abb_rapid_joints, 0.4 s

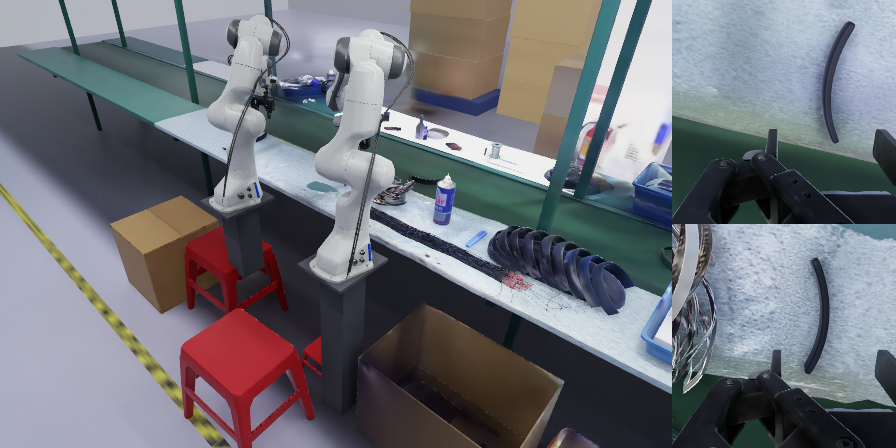R joints 15 16 27 -123 -9 137 33, 424 75 877, -2 3 -100, -23 97 3, 70. L joints 11 26 35 -111 -21 131 42, 443 735 873, 0 0 -100, -25 97 0, 71. Camera -917 -1127 1675, 60 59 -54, 70 -71 0
T_ROB_R: MoveAbsJ [14.9,15.6,26.7,-122.7,-8.9,136.7,32.8], vmax, fine, tool0;
T_ROB_R: g_MoveTo 69.8;
T_ROB_L: MoveAbsJ [10.9,26.1,35.5,-111.3,-20.8,131.2,41.6], vmax, fine, tool0;
T_ROB_L: g_MoveTo 70.7;

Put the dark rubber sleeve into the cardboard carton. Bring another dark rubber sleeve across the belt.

T_ROB_R: MoveAbsJ [15.9,17.3,25.8,-120.5,-12.0,135.5,35.9], vmax, fine, tool0;
T_ROB_R: g_MoveTo 69.7;
T_ROB_L: MoveAbsJ [10.9,26.0,35.5,-111.3,-20.8,131.2,41.6], vmax, fine, tool0;
T_ROB_L: g_MoveTo 70.3;
